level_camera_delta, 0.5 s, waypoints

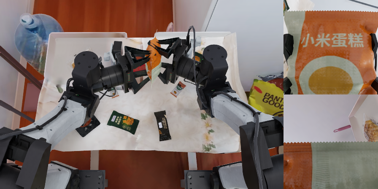R 26 682 351, -87 13 47, 0 96 -28, 83. L 17 670 310, 93 13 36, 2 -96 29, 82. Camera 864, -1 95 32, 100 1 0

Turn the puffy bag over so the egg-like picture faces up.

R509498506500501500515 L501498501501500500495
